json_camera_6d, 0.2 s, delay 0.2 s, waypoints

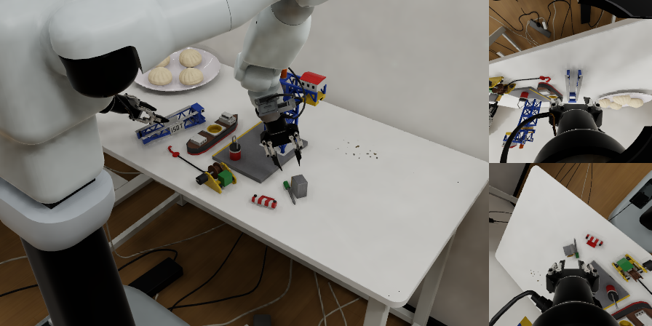R 112 6 1386, 29 71 64, -96 24 17, 44. L -235 -134 1568, 67 15 73, -59 -50 64, 69. Camera 919, 0 -79 -61
{"right": {"position": [0.112, 0.006, 1.386], "rotation": [0.037, 0.660, -0.750, -0.955, 0.243, 0.168], "gripper": 0.044}, "left": {"position": [-0.235, -0.134, 1.568], "rotation": [-0.455, 0.856, 0.247, -0.587, -0.497, 0.639], "gripper": 0.069}}

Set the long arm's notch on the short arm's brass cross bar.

{"right": {"position": [0.108, 0.020, 1.367], "rotation": [-0.479, 0.782, -0.398, -0.760, -0.143, 0.634], "gripper": 0.064}, "left": {"position": [-0.235, -0.134, 1.568], "rotation": [-0.463, 0.854, 0.236, -0.586, -0.495, 0.641], "gripper": 0.069}}
